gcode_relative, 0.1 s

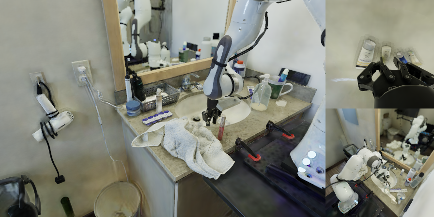R 485 -64 -112, 0 0 -100, 0 100 0, 45. Camera -99 622 503, 72 -46 -51, -54 -84 -1

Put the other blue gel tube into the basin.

G91 G1 X-0.4 Y-0.2 Z-0.5 A0.0 B0.0 C0.0 S44.2
